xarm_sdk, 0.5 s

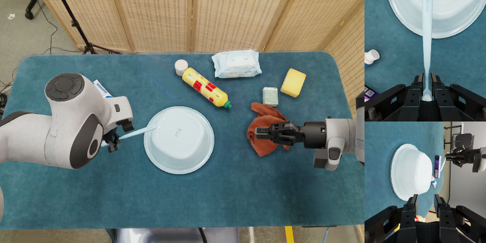R 459 -240 199, 12 90 -42, 6 41 91, 27. L 435 208 149, 1 0 -100, -92 -40 -1, 12. Camera 233 -19 837, 37 3 -93, 6 -100 -1
right.set_servo_cartesian([458.9, -239.7, 199.0, 114.6, -0.2, 172.3])
right.set_gripper_position(275)
left.set_servo_cartesian([435.1, 208.4, 149.4, -179.5, 0.0, -66.6])
left.set_gripper_position(117)

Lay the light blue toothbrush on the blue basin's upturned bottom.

right.set_servo_cartesian([458.9, -239.7, 199.2, 114.6, -0.2, 172.3])
right.set_gripper_position(279)
left.set_servo_cartesian([461.8, 67.0, 135.4, -180.0, 0.1, -98.9])
left.set_gripper_position(1)
